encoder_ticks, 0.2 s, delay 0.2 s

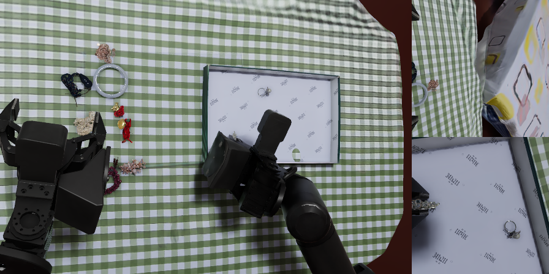R joints 16 -19 25 -118 -74 40 -77, 310 -137 20, 39 -13 -91, -32 -95 0, 12. L joints 24 13 13 -160 31 81 8, 367 229 230, 81 -12 -57, -15 -99 -1, 105. Camera 300 204 867, 3 -31 -95, 0 -95 31
2229,1833,2330,704,1209,2499,1177,12,2321,2198,2196,230,2398,2974,2142,105

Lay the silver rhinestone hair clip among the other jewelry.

2228,1825,2312,645,1157,2535,1122,0,2321,2198,2196,230,2398,2974,2142,105
